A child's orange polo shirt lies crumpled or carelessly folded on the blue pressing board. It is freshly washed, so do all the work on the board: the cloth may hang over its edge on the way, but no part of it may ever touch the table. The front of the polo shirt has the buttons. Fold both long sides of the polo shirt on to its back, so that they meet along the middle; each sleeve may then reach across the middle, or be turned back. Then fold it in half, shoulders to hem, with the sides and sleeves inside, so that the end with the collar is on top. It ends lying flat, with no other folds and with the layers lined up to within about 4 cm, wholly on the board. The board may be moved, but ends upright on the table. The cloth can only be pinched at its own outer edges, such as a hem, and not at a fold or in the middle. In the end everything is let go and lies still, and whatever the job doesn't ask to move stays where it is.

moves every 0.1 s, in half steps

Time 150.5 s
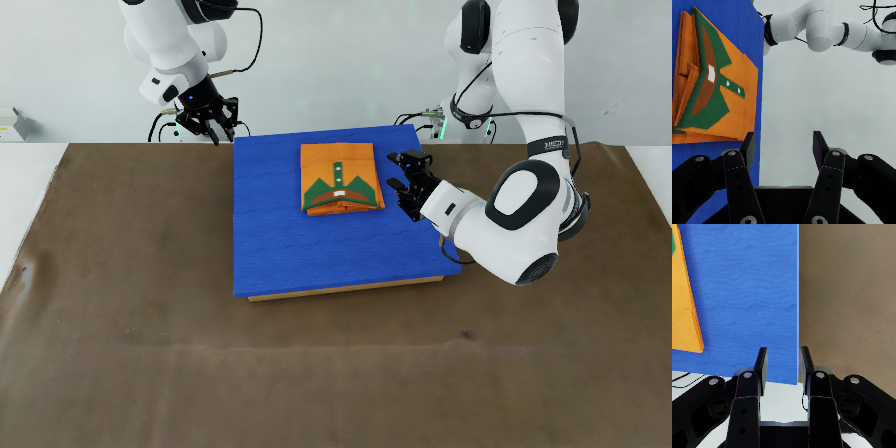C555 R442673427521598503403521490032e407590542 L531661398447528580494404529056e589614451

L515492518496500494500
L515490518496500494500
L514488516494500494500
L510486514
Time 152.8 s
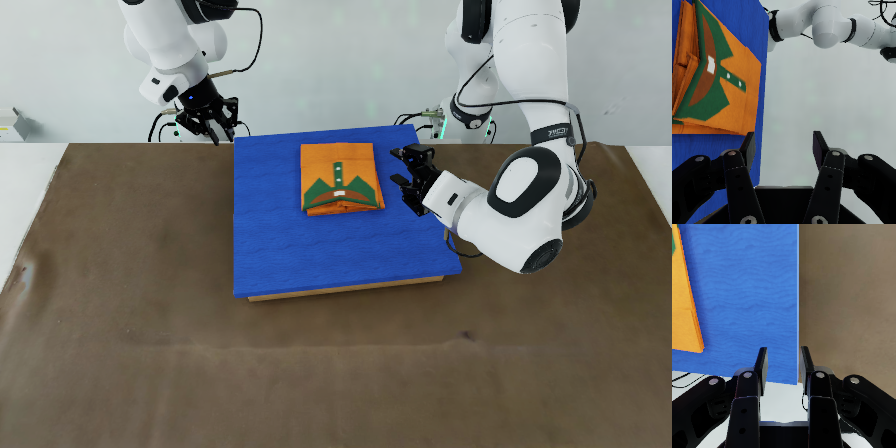C555 R442673427521598503403521490032e407590542 L532660401449532580491406532056e589611454

L502496502
L502496502
L502496502
hold
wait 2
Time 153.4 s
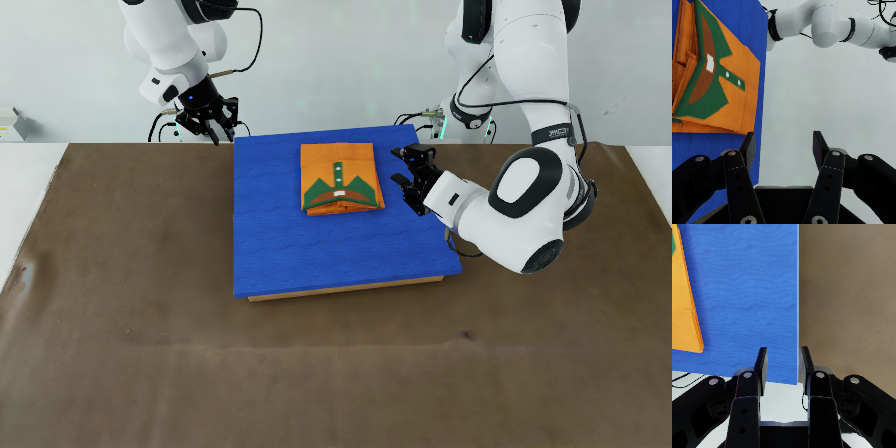C555 R442673427521598503403521490032e407590542 L533660401449531580491405531056e589611454

hold
hold
hold
hold
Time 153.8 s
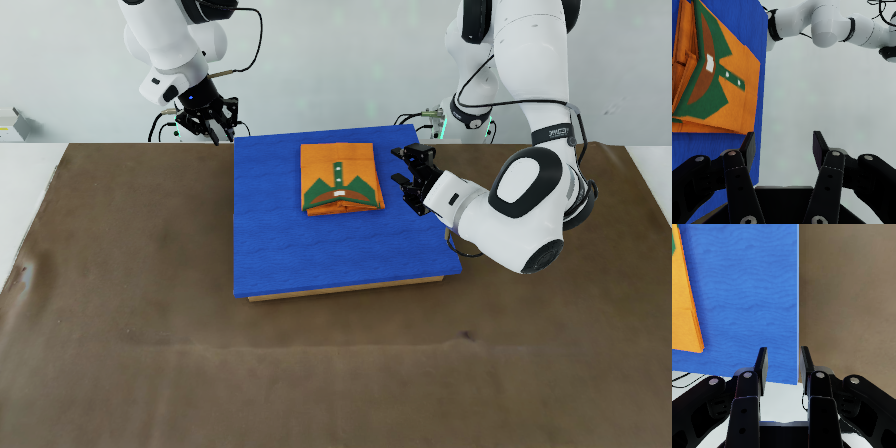C555 R442673427521598503403521490032e407590542 L533660401449531580491405531056e589611454

hold
hold
hold
hold
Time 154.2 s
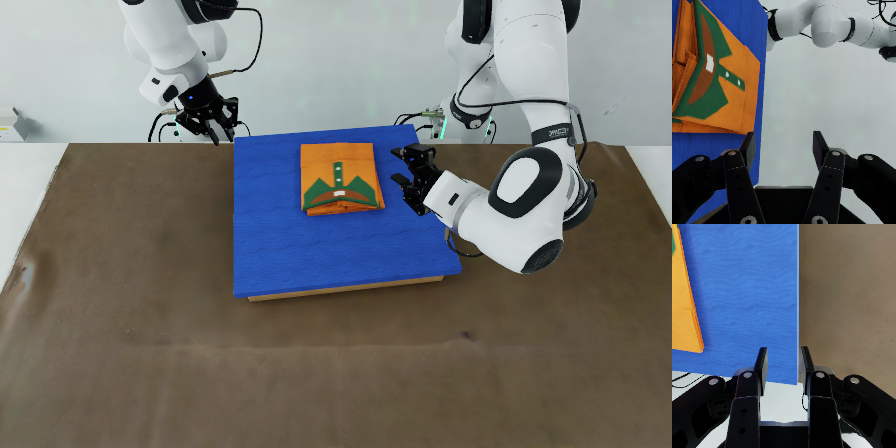C555 R442673427521598503403521490032e407590542 L533660401449531580491405531056e589611454

done
